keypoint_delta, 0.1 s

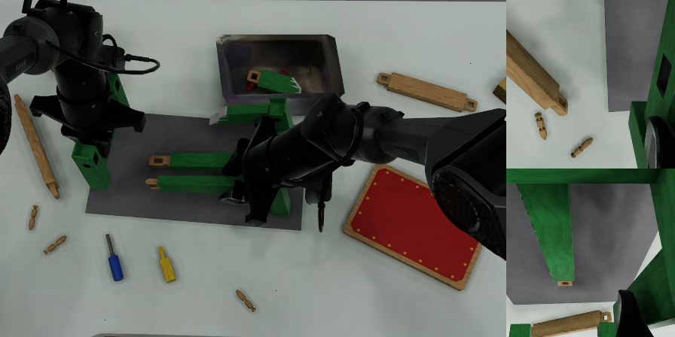R -29 866 356, -56 83 4, -8 -1 -100, 35. L -211 853 409, -2 99 -17, 98 -1 -17, 14. Camera 955, 0 92 40, 100 0 0

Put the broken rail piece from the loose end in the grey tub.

R493505502498497507498499498 L500500500486500503514500498
